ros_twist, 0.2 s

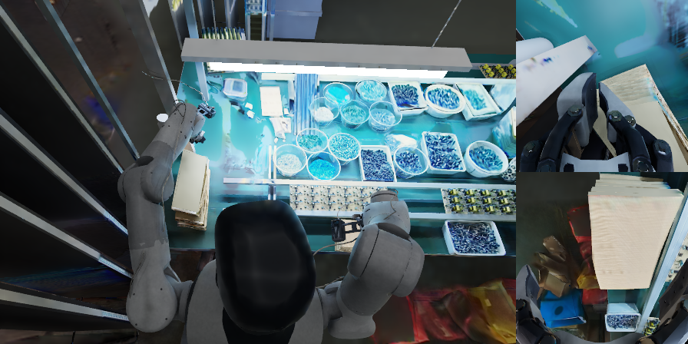R 252 -359 166, 0 0 -100, 100 -3 0, 126. L 639 261 174, 34 5 -94, -48 -85 -21, 0. Camera -88 0 1198, 50 1 -87, 4 -100 2

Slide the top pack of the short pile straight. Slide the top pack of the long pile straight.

right_twist: {linear: {x: 0.000, y: 0.029, z: 0.008}, angular: {x: 0.00, y: 0.00, z: 0.00}}
right_gripper: {position: 0.126}
left_twist: {linear: {x: 0.010, y: 0.005, z: -0.002}, angular: {x: -0.04, y: 0.02, z: -0.08}}
left_gripper: {position: 0.000}
